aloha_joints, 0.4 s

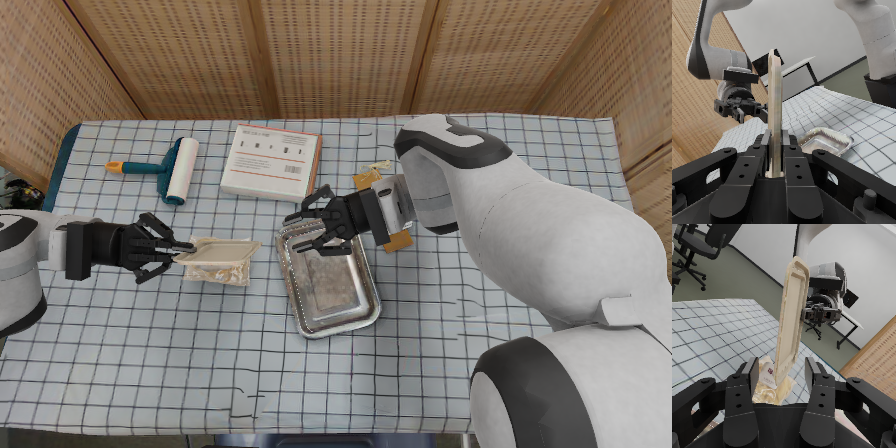R joints 10 31 -1 -115 77 94 134, 485 75 185, -31 93 -20, 74 36 57, 42. L joints 86 47 -55 -124 -33 99 121, 435 269 195, -5 -100 -7, -87 8 -49, 9. Camera 231 -4 870, 37 1 -93, 5 -100 1
[1.497, 0.814, -0.965, -2.168, -0.572, 1.721, 2.114, 0.10, 0.176, 0.536, -0.012, -2.000, 1.337, 1.645, 2.336, 0.50]

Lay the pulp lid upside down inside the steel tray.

[1.514, 0.816, -0.980, -2.173, -0.566, 1.727, 2.107, 0.10, 0.193, 0.495, 0.079, -2.141, 1.543, 1.702, 2.351, 0.49]
